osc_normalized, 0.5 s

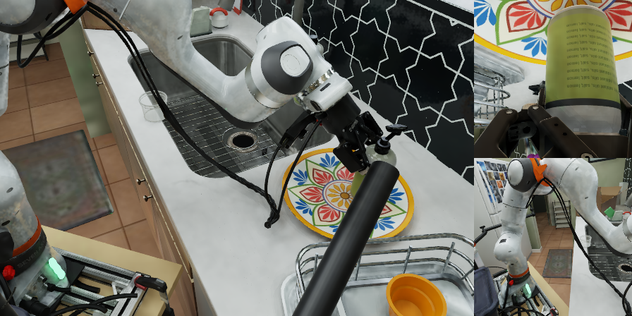R 684 303 365, 74 -20 -65, 24 97 -2, 67. Camera 592 -307 884, -24 71 -67, 95 32 0

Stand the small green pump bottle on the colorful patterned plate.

[-0.003, -0.001, -0.045, 0.000, 0.000, 0.000, 0.24]
